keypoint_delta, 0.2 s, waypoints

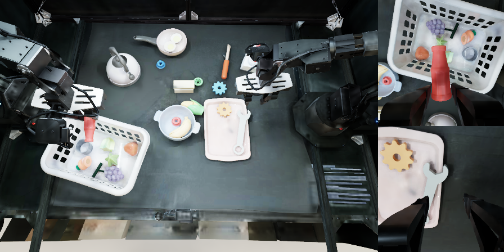R 205 677 332, 0 100 -1, 100 0 9, 39. L -252 565 234, 4 100 -9, -100 4 2, 26. Camera 784, 0 94 35, 100 0 0

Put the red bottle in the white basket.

R496508486496501505506501498 L483522493517499508465503509
